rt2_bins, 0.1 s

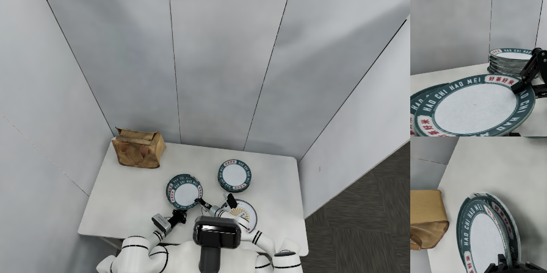R 338 81 76, 49 64 -59, -35 -48 -80, 8. L 296 138 36, 76 -55 -34, -59 -81 0, 0. Camera -94 24 1387, 54 3 -84, 8 -100 2

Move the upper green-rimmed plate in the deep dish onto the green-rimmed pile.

0 128 127 128 128 128 128 255 128 128 128 128 128 128 255
